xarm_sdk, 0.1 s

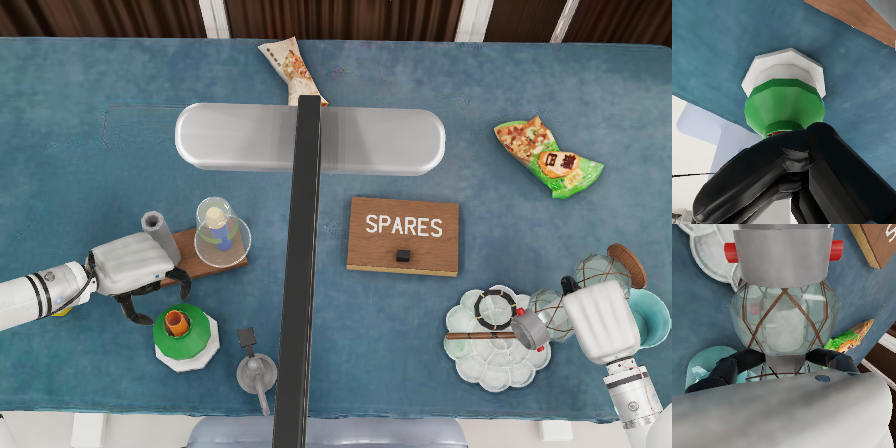R 392 -385 95, 57 -1 -82, 73 47 50, 38, tips 1 98 122, -13 131 148, -18 70 92, -34 75 80, -51 77 69. L 369 235 116, -38 -32 -87, 64 -77 0, 51, tips 0 91 127, 16 136 147, 20 69 88, 37 74 78, 53 77 69. Camera 7 -18 1209, 42 0 -91, 0 -100 0
right.set_servo_cartesian([391.6, -384.9, 95.5, 148.8, 16.1, 113.3])
right.set_gripper_position(307)
right.move_thumb(0.8, 97.6, 122.1)
right.move_index(-12.5, 131.3, 147.5)
right.move_middle(-17.9, 69.5, 92.4)
right.move_ring(-34.4, 74.7, 80.3)
right.move_little(-50.5, 77.0, 69.2)
left.set_servo_cartesian([369.5, 235.0, 116.3, -179.9, 29.9, 39.9])
left.set_gripper_position(419)
left.move_thumb(0.1, 90.8, 126.6)
left.move_index(16.3, 135.5, 147.2)
left.move_middle(20.5, 68.8, 87.5)
left.move_ring(37.1, 73.7, 77.7)
left.move_little(53.1, 77.5, 69.0)

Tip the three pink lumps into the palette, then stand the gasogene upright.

right.set_servo_cartesian([392.5, -387.9, 94.6, 148.4, 17.5, 113.7])
right.set_gripper_position(180)
right.move_thumb(0.7, 97.3, 122.5)
left.set_servo_cartesian([369.6, 235.0, 116.1, -179.9, 30.0, 39.9])
left.set_gripper_position(465)
left.move_thumb(0.0, 91.3, 126.0)
left.move_index(16.3, 135.4, 147.2)
